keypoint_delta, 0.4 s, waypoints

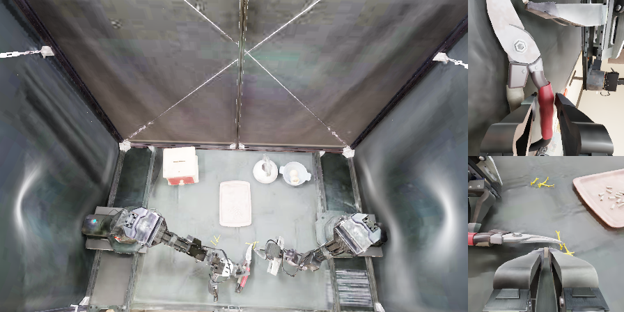R 122 1215 132, -81 53 26, 30 -1 95, 4. L 70 1205 41, 83 46 -30, 41 -88 -24, 19. Camera 1247, 2 90 44, 100 -2 0

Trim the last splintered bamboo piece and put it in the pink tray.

R511486524506510493502511485 L499501500490519505506485496
